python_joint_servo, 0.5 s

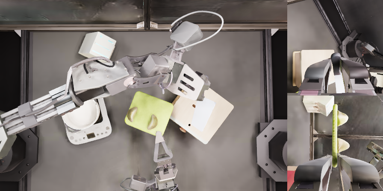R joints 22 36 14 -86 94 50, 63 -36 144, 96 28 0, -1 4 100, 8. L joints 24 27 -25 -24 42 -28, 201 -138 260, -2 -78 -63, -48 -54 69, 11. Camera 148 0 814, 4 1 -100, 0 -100 -1
right.servo_j([0.388, 0.631, 0.250, -1.505, 1.634, 0.867])
right.gripper.move(0.008)
left.servo_j([0.416, 0.463, -0.445, -0.426, 0.737, -0.489])
left.gripper.move(0.011)

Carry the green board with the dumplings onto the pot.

right.servo_j([0.295, 0.676, 0.161, -1.691, 1.459, 0.807])
right.gripper.move(0.000)
left.servo_j([0.381, 0.486, -0.523, -0.243, 0.883, -0.838])
left.gripper.move(0.000)
